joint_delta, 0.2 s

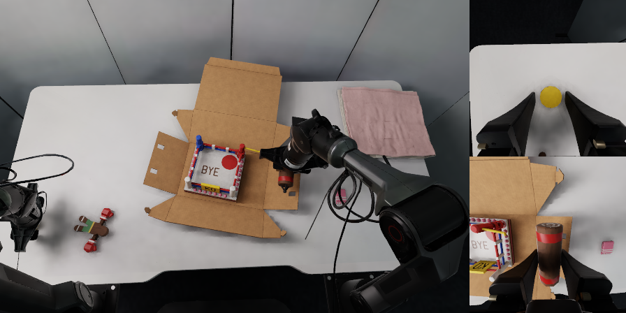R joints 24 104 -64 -2 50 35, 314 -171 95, 8 3 -100, -17 -98 -4, 40. L joints 29 104 -34 50 22 -109, 204 495 20, 0 35 -94, 100 2 1, 54. Camera 6 3 859, 41 -5 -91, -4 -100 3

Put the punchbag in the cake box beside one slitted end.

R543537462507519545485 L500500500500500500501
